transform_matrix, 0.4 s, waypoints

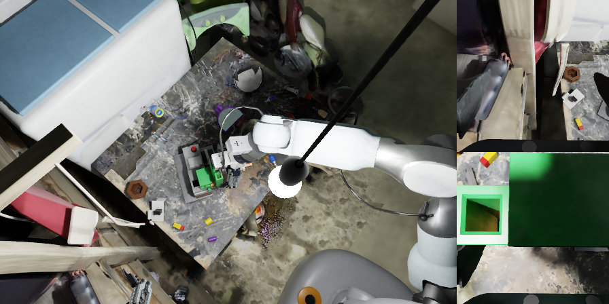R 649 -164 177, 37 41 -84, 75 -66 1, 92. L 659 217 439, 82 -11 -56, -15 -99 -1, 92. Camera 483 17 1099, 17 -28 -94, -85 -53 0
right matrix: 0.543 0.755 0.368 0.649 0.637 -0.656 0.405 -0.164 0.547 0.014 -0.837 0.177; gripper: 0.092
left matrix: 0.555 -0.145 0.819 0.659 -0.092 -0.989 -0.113 0.217 0.826 -0.013 -0.563 0.439; gripper: 0.092

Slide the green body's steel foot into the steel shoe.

right matrix: 0.547 0.756 0.361 0.628 0.637 -0.655 0.406 -0.185 0.544 0.008 -0.839 0.215
